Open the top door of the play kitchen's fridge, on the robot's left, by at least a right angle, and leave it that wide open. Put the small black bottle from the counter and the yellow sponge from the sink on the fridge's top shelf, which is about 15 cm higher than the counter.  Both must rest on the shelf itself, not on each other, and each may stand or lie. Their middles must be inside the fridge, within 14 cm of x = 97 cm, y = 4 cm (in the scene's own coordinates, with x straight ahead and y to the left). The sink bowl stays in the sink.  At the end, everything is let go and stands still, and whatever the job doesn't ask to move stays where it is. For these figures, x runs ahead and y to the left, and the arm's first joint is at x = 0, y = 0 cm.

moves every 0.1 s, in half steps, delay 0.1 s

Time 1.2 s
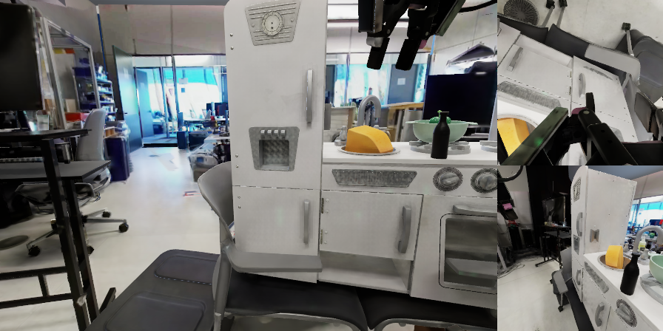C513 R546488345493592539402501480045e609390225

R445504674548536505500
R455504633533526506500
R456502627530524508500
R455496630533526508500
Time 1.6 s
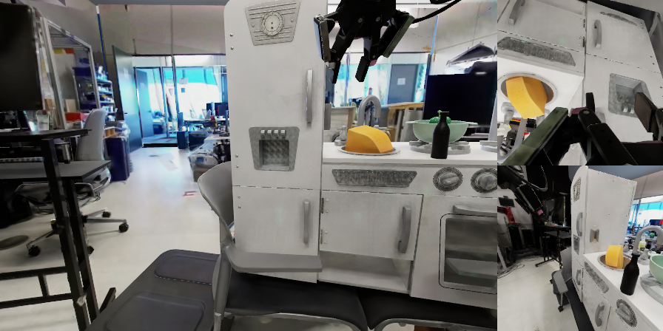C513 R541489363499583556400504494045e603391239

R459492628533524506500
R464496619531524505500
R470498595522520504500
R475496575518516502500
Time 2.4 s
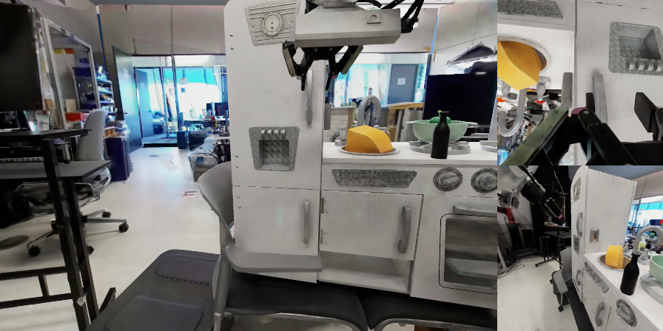C513 R534489385505569572400499508045e599397258

R501492512
R501494509
R500496507
R499498506
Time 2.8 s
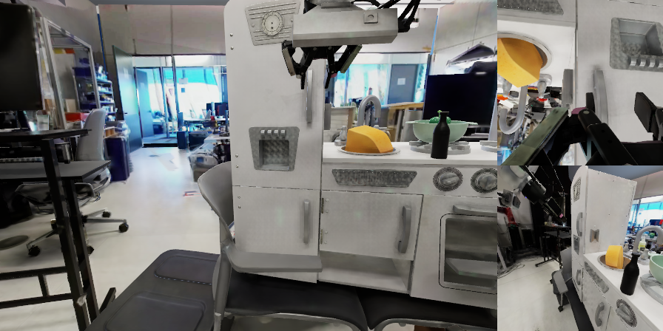C513 R534488385507569572400500509045e599397259

hold
hold
hold
hold
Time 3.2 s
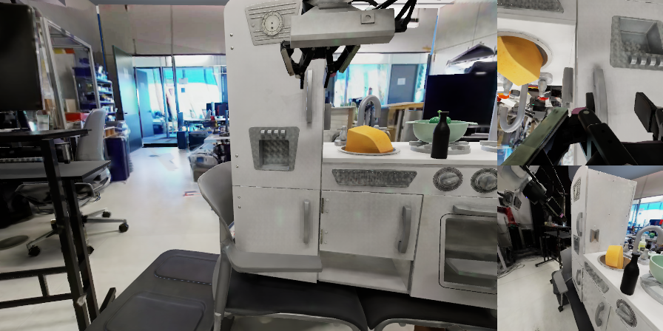C513 R534488386507569572400500510045e599398260

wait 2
R501502509
R504506519503500500500
R507512544504502499500
R508520563506502501500
R507524576506502501500
R505526580
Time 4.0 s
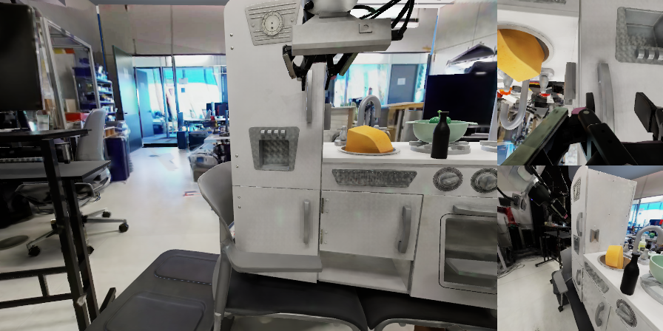C513 R537490393509566574401501511045e598400264

R500524569504500502500
R495520558
R493518545
R491514536504498502500
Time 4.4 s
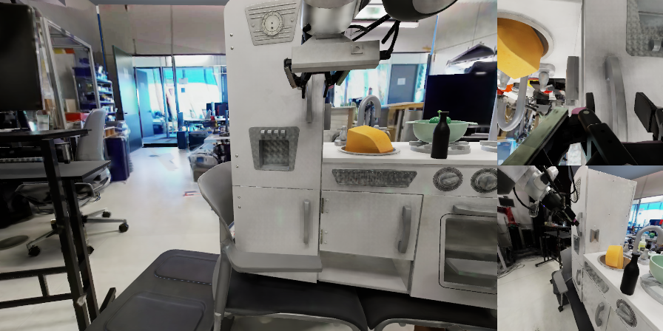C513 R538493401510565575401501512045e597404270

R492508523501498502460
R492504513501498502460
R493502507501498502460
R495500503501498502468
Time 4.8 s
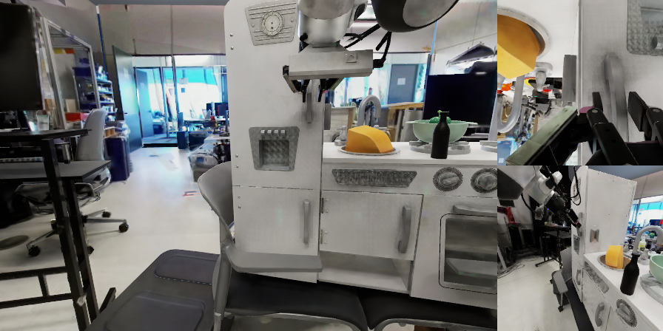C513 R537494404510564576401501512023e596406273

R496500501500498503478
R503500500498498501487
R503500500498498501486
R503500500498498501486
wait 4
R499500491498504501490
R493500480498508501490
R485500462498518501490
R475500444498526501490
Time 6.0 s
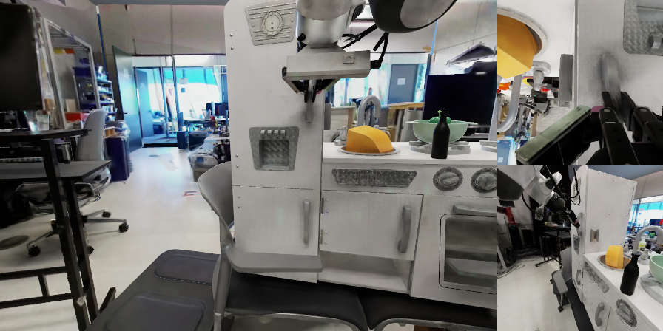C513 R536494404510564576401500513014e595406273

R455500417498538501490
R438500397498546501490
R419500383498552501490
R405500381498554501490
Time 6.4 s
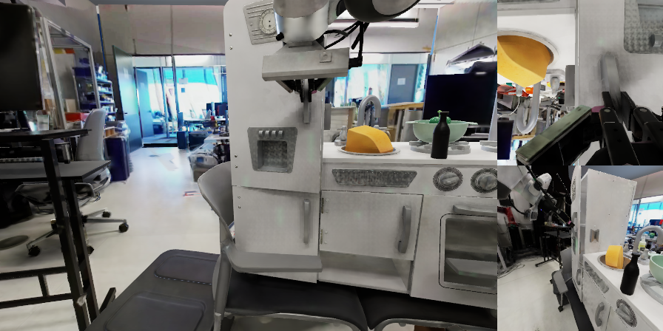C513 R532494396524564573405500532014e590406271

R395500391497554500490
R393500405497554500490
R397500424496552498490
R400500436494548499490
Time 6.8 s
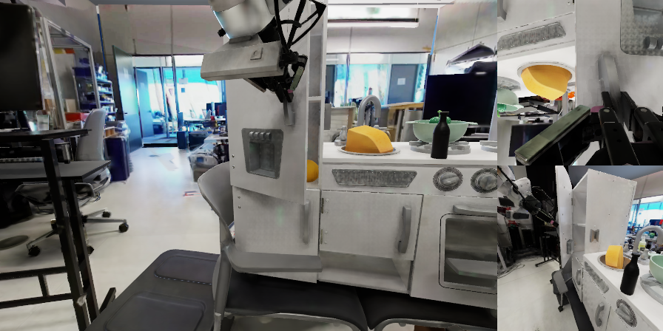C513 R518494382543563565417498556015e579411270

R416500452494538499490
R429500462494530499490
R446500470494514499540
R457500471494502499540
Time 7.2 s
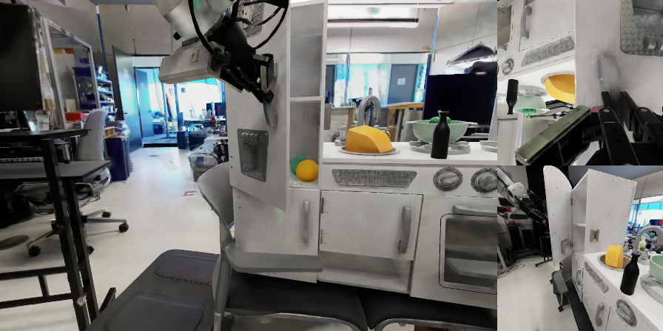C513 R508495376555563555430499571015e567421272

R465500471497492500540
R476498470496490498540
R489498471498482497540
R499498471501474494540
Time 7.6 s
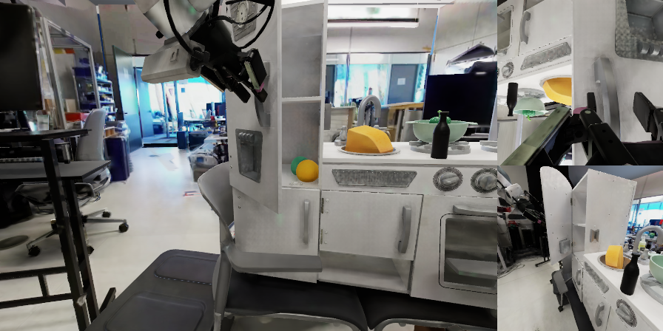C513 R503495373553563557428498569048e565422271

R512498465501460492536
R526496457505450489526
R538494453505442489517
R548492451507438490508
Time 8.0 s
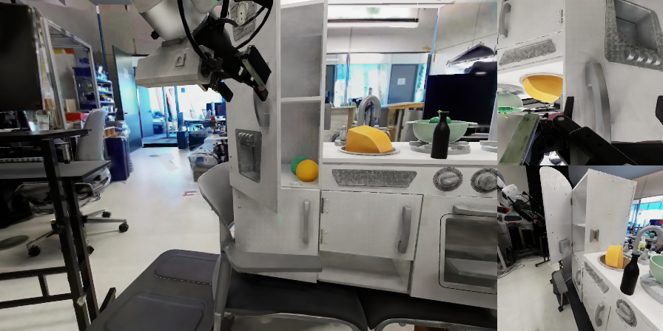C513 R500495372543560568417497556085e569416269

R556492458507436490500
R560494464509436491500
R555496473510436493500
R547498479511438495500
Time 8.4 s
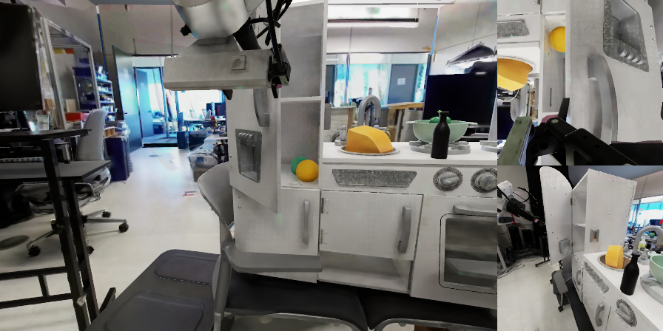C513 R503494372521554582404498526089e579406263

R526498489509438496500
R508498497509438496500
R465498486506456498500
R430500474504474499500
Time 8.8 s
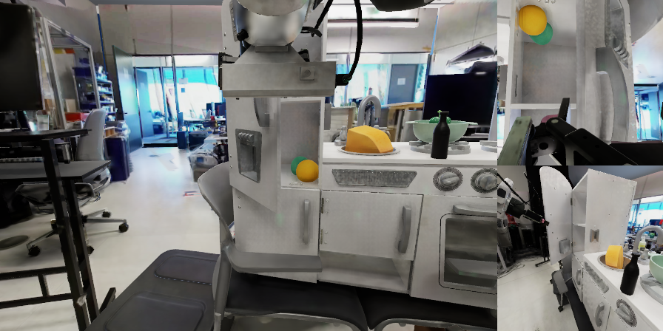C513 R506494375495548588400500495089e587401260

R391500457501492502500
R363500453501500502500
R352502465500508500500
R352506475500512497500
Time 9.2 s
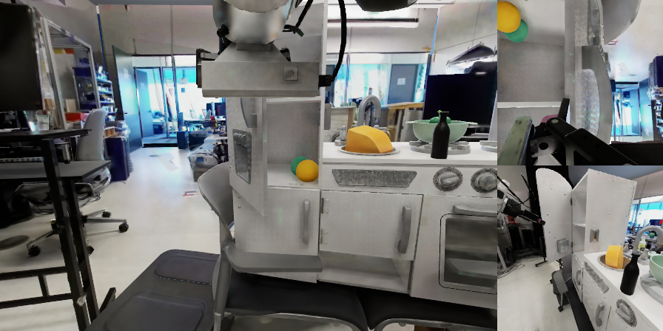C513 R490493369489547588401498489089e582404261

R359510495499514496500
R365512508499516496500
R376514520497516495500
R385514525497514495500
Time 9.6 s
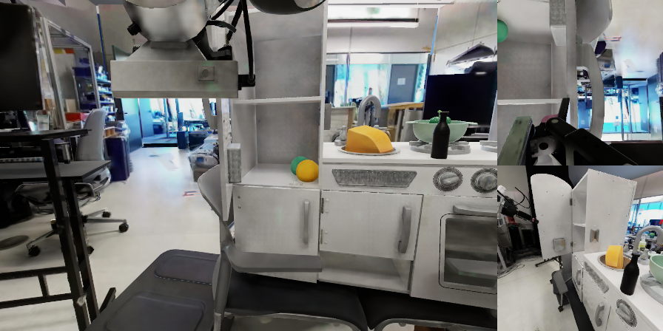C513 R471492367495545589400498495089e571412265

R399514528495512496500
R410514530495512496500
R424512527495512496500
R434512525496510498500
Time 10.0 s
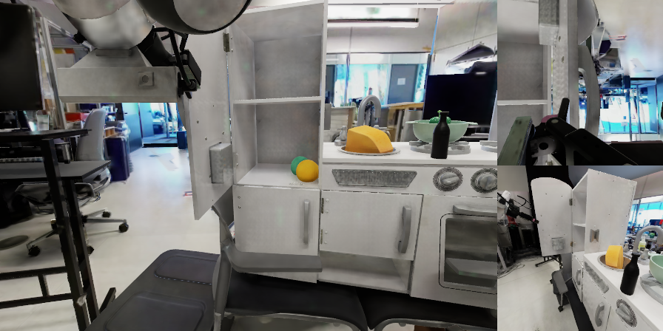C513 R458493371499545589400499500089e562422268

R447510518496510498500
R457510516495508496500
R471510508495506496500
R482508503495506496500
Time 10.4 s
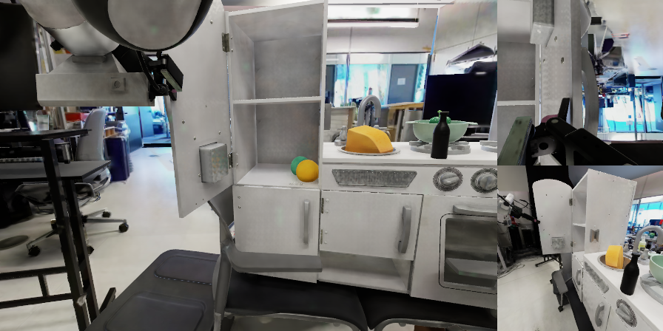C513 R452493374501545589400498502089e556430270

R492508499495504496500
R497506495495504496500
R498506494495504496500
R500504493494504495500
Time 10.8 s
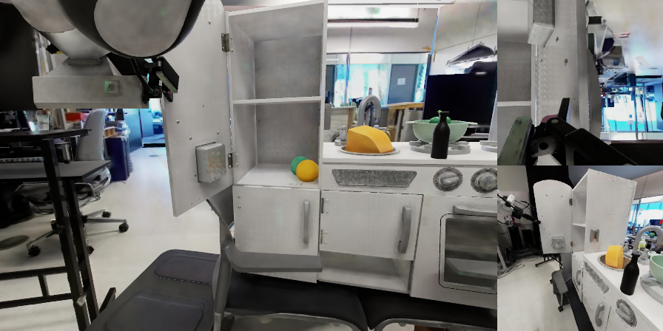C513 R451494375502545589400498503089e555433270

R500504493495504496500
R499504496
hold
hold
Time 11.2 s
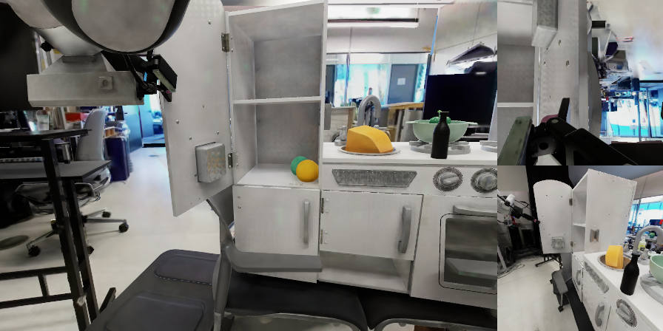C513 R450494374504547588400500505089e554434270

hold
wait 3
R501498487
R501498474
R505498442497504500500
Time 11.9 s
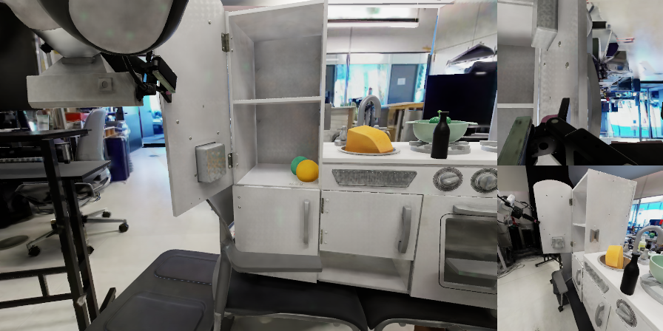C513 R450494374504547588400500505089e554434270

R513498415496508501500
R556496396496514501500
R599492387497518502500
R648488401497522502478
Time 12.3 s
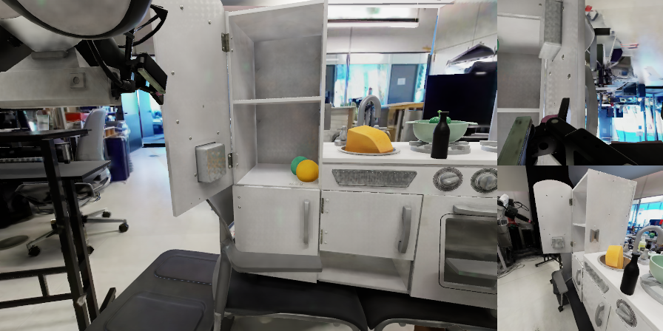C513 R451496362509550586401501510089e555429266

R686486416497524502478
R713484447495522503481
R727486470496520505491
R732488491496518505500
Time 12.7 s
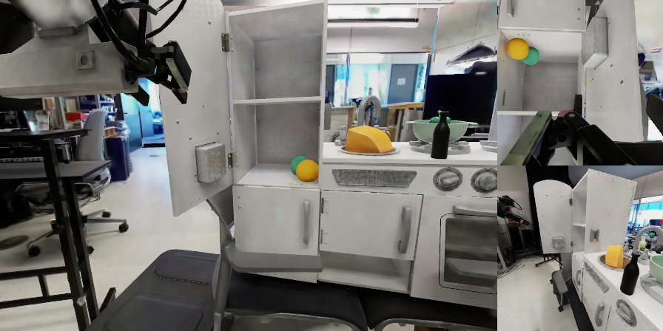C513 R469495354518553583402502520067e563417262

R728492499496516508500
R721494500494514509500
R717494497494512509500
R713494495494512509500
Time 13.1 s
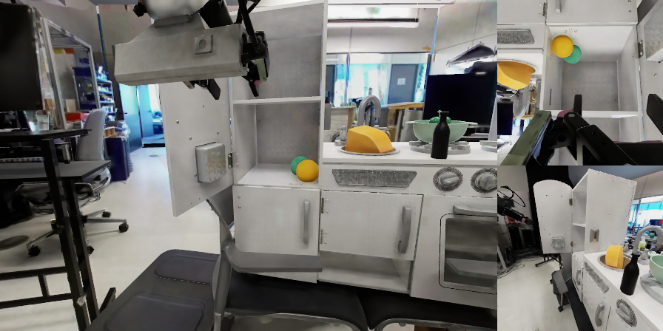C513 R502493358527555579405503531067e579403256

R709494493494512509500
R705496491494512512500
R702496491494514512500
R701498489493514510500
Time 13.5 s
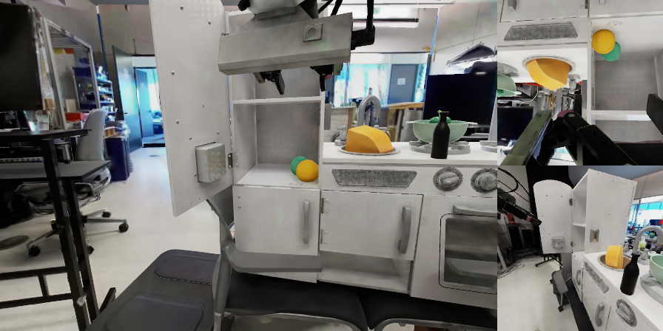C513 R527492362531557576407502537067e590396250

R698498489493512510500
R696498488491512509500
R694498489491510509500
R689496490493510507500
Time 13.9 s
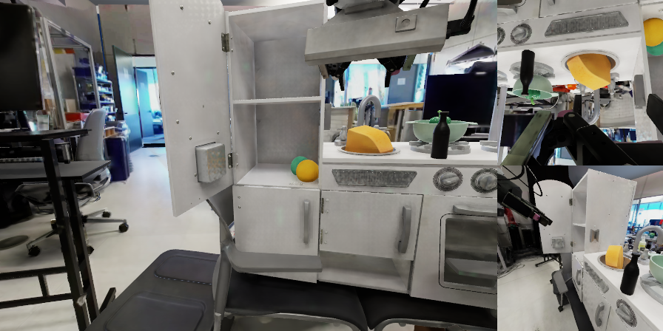C513 R555491365536561571411501545067e600392243

R687498490493510507500
R676510499495508506500
R667520511495506506500
R638548532497502507500
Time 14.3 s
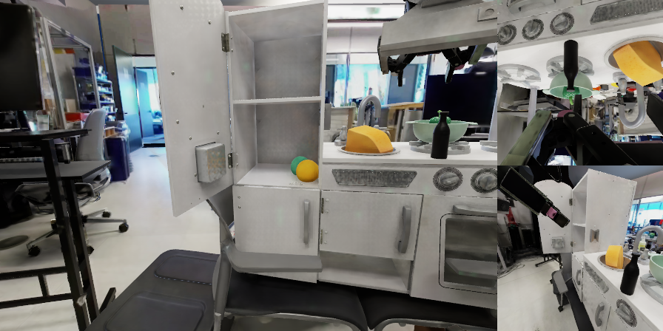C513 R583491368541564565415501552067e607390239

R611572549497500507500
R576586554499498506500
R551592562499498506500
R528578556500498507500
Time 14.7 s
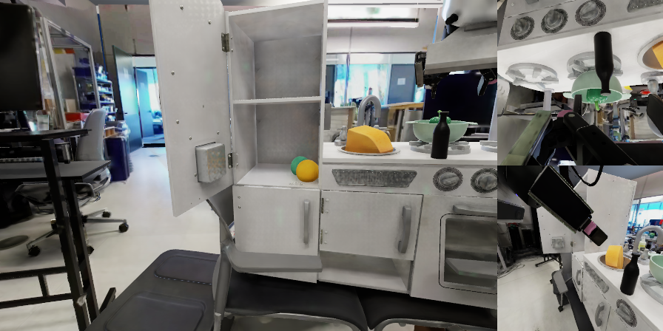C513 R603499376542565563416503554067e609392245

R515562546500498507500
R507540530502498506500
R500522514503498508500
R500512503503498508500
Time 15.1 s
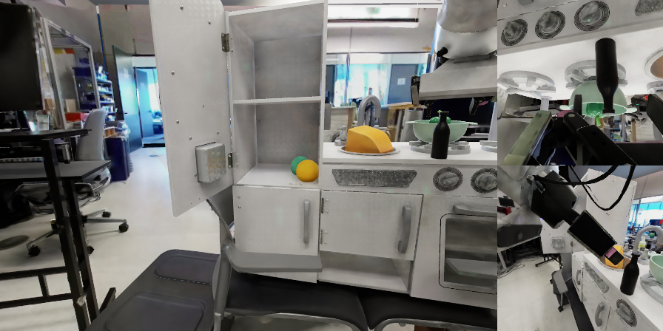C513 R605506382543565563416503554067e607394254

R500508497503498508500
R501508494503498508500
R500508493503498508500
R501510492502498506500
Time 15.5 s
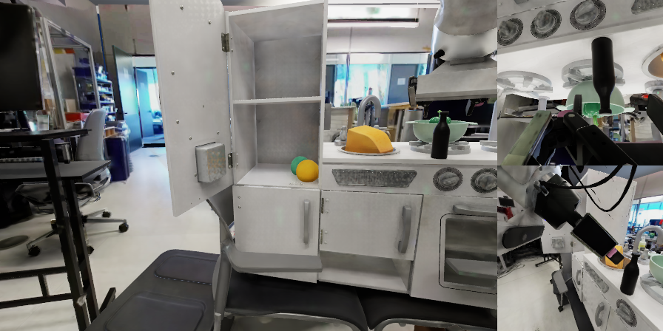C513 R604506383541565564415501553067e607395255

R503508490
R502508489
R500504490
R500500493
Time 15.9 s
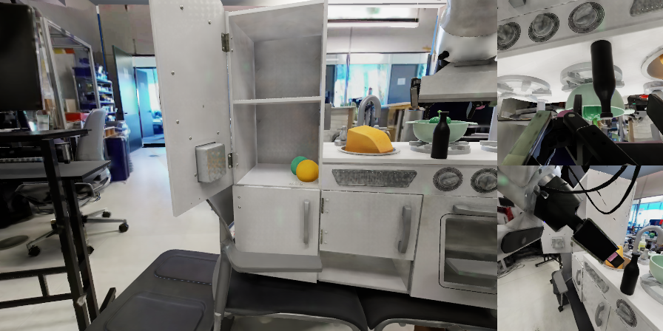C513 R605507382540566564415500553067e608395255

R499496496
R500494497
R500494497
R500494497
R500494497
R500496497
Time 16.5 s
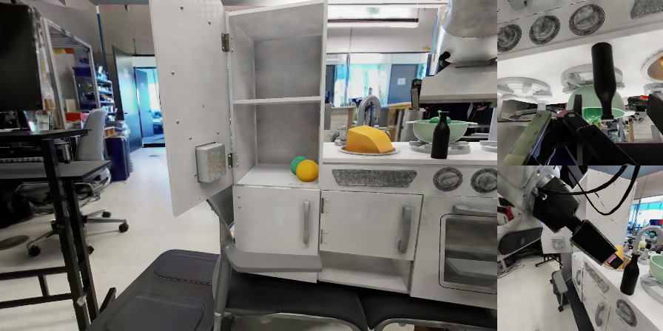C513 R605507382540566564415500553067e608395255

hold
hold
hold
hold
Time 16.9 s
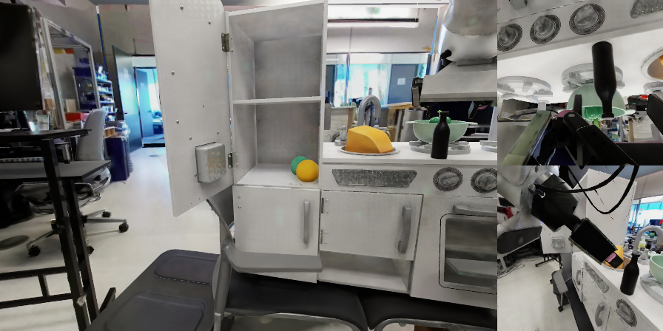C513 R605507381540566564415499553067e608394254

hold
R504508509499500498492
R509514516499500498492
R519532533499500498493
R529550551
R534562569
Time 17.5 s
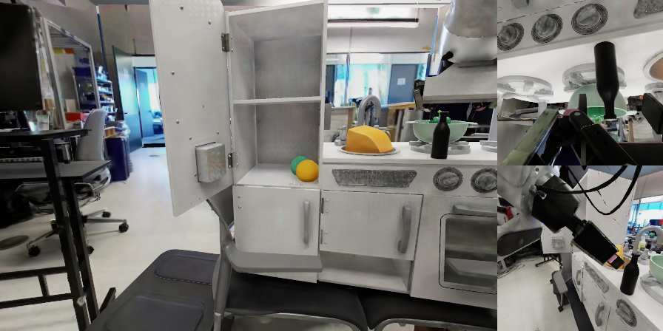C513 R607508382540565564415501553059e608396256

R534570579
R526564575
R518554566
R511544556
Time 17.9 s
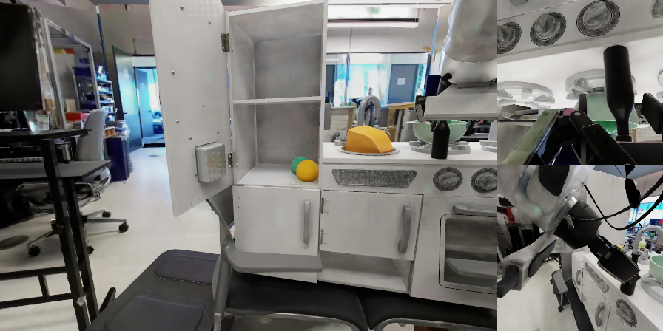C513 R612515388541565564415502553058e607399263

R507536551
R505530545
R506530543
R503524535
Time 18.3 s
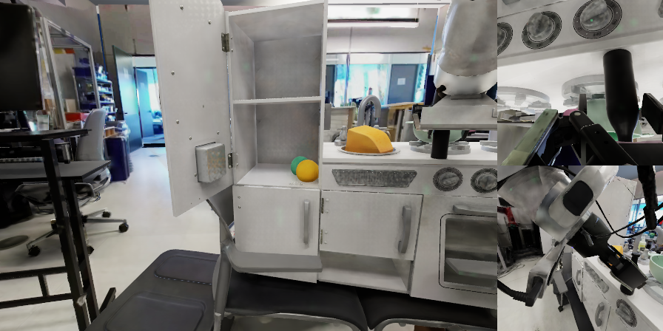C513 R613519392541565564415502553058e607402269

R501520529
R500516524501500504460
R499514523501500504460
R500512520502500503460
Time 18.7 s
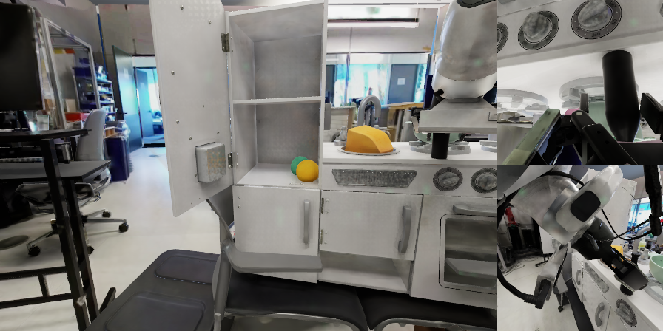C513 R614520394540566564415501553045e607403271

R500512517501500502460
R499510513500500500465
R499510506498500501470
R498510501498500501470
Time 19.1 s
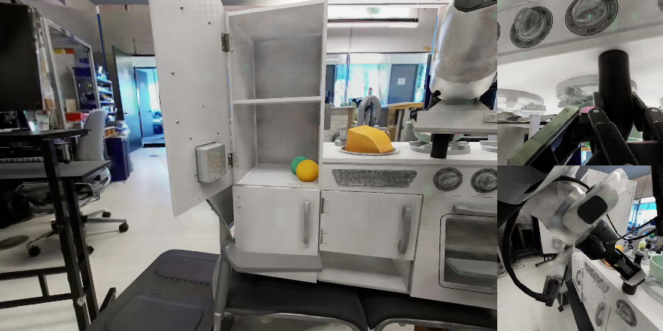C513 R614520397540565564415500553031e607404272

R498510497498500501470
R498510494
R498510494
R498510494
R498510494
R497500492
R496490491
R493468483
R488446477
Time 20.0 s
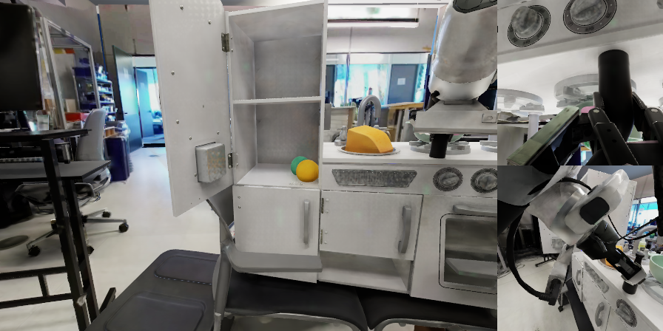C513 R614520397540565564415500553030e607404272

R483424470
R483404463
R487404460
R491414460
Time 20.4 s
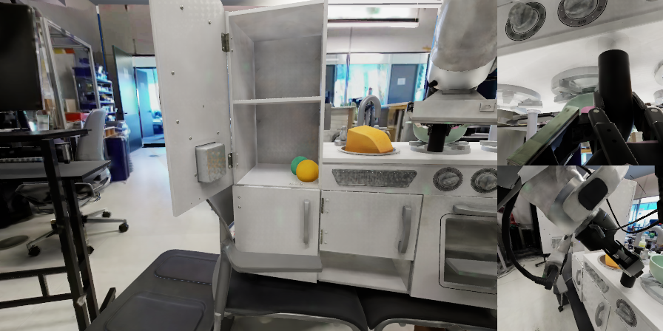C513 R612515397538566564415498553030e607402270

R498436462
R500454466498500494490
R501466470498500494490
R501470474498500494490
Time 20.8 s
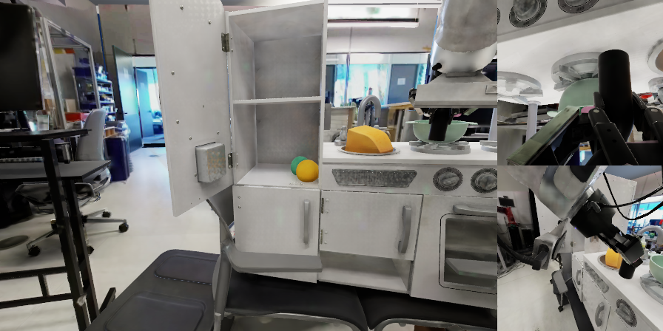C513 R611510395538567564415498552030e608400265

R501470477498502494490
R501468477500502493490
R502468482501502494490
R503474483
